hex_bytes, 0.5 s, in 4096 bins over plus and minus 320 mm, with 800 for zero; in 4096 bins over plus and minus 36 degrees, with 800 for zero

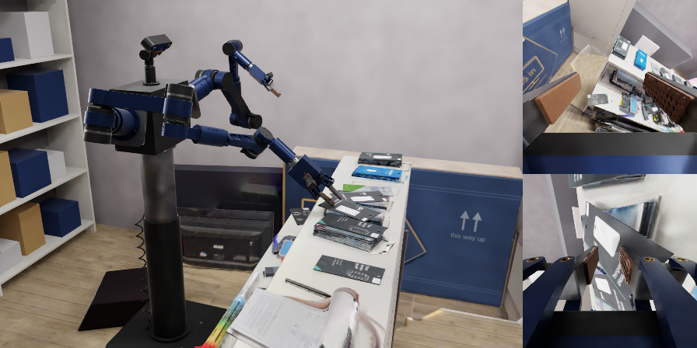R 252 659 1558, 74 63 -24, -60 78 19, 29. L 88 442 2313, 74 62 -27, -2 -38 -92, 75. Camera 1022, 0 34 94, 100 0 0

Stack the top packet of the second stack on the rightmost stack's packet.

7EB9206B17FB7F97FB9C4800800800800800800000
